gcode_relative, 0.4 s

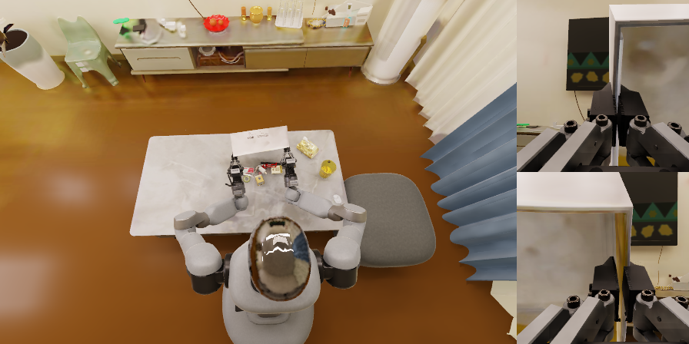R 653 -131 282, 92 8 39, 9 -100 1, 6. L 619 162 278, 86 7 50, 9 -100 0, 4. Camera -32 38 1398, 42 -1 -91, -4 -100 -1

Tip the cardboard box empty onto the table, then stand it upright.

T1 G91 G1 X-8.6 Y4.8 Z3.6 A-0.7 B8.2 C0.8 S0.0
T2 G91 G1 X-12.9 Y3.4 Z4.9 A-0.8 B8.1 C0.8 S0.0
